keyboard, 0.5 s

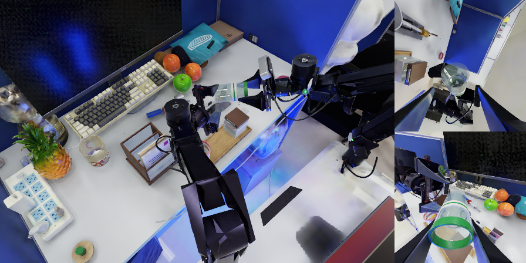R 134 553 526, -98 20 5, 6 2 100, 56. L 60 555 499, 57 14 81, -18 -94 29, 81. Camera 766, 0 83 56, 100 0 0

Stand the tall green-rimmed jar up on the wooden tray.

R> a6 f6 s5 k1 l7 x41 L> a34 r16 s27 i2 e4 j17
